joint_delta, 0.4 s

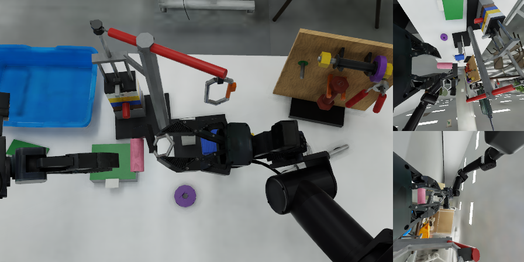R joints -28 -11 52 -46 -51 -48 80, 372 76 364, -11 94 31, 99 7 14, 40. L joints -8 64 -19 -97 107 60 -20, 352 178 320, 16 -90 -40, -11 -42 90, 50. Camera 171 15 1012, 33 0 -94, 1 -100 0

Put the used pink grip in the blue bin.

R500500500499500500499487 L463489481534483532474499
